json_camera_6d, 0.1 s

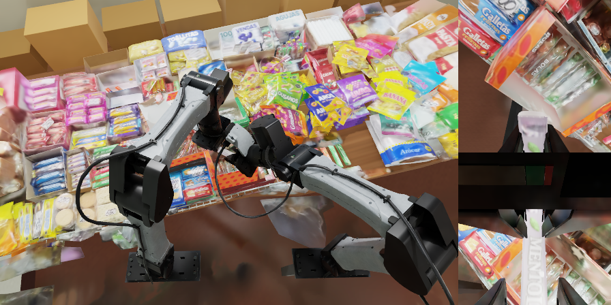R 7 6 741, -64 -2 77, 49 -78 38, 35. L -40 -18 759, 9 50 86, 50 -77 39, 16. Camera 922, -2 -45 -89
{"right": {"position": [0.007, 0.006, 0.741], "rotation": [-0.593, -0.622, -0.511, 0.490, -0.783, 0.384], "gripper": 0.035}, "left": {"position": [-0.040, -0.018, 0.759], "rotation": [-0.862, -0.395, 0.318, 0.499, -0.771, 0.395], "gripper": 0.016}}

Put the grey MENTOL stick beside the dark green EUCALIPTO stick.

{"right": {"position": [0.009, 0.009, 0.752], "rotation": [-0.602, -0.634, -0.485, 0.497, -0.773, 0.393], "gripper": 0.036}, "left": {"position": [-0.040, -0.018, 0.759], "rotation": [-0.862, -0.395, 0.318, 0.499, -0.771, 0.395], "gripper": 0.000}}
